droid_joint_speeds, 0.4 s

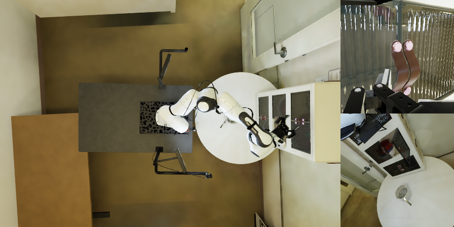R joints 52 51 -90 -101 137 94 -97, 791 6 674, 77 63 -8, -63 77 0, 89. Camera -9 73 2016, -1 -2 -100, 100 1 -1

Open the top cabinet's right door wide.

[0.05, 0.00, -0.01, -0.02, 0.00, 0.03, 0.00, 0.00]
